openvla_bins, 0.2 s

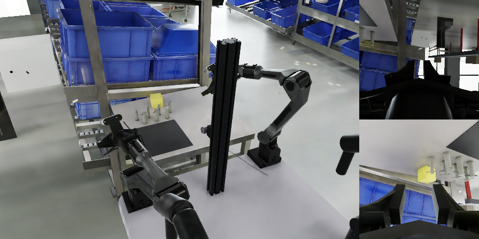R 132 -135 1433, -56 32 76, -62 44 -65, 36. L -273 65 1211, -48 -8 87, -84 33 -43, 15. Camera 870, 0 -83 -56

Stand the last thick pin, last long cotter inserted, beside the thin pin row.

done
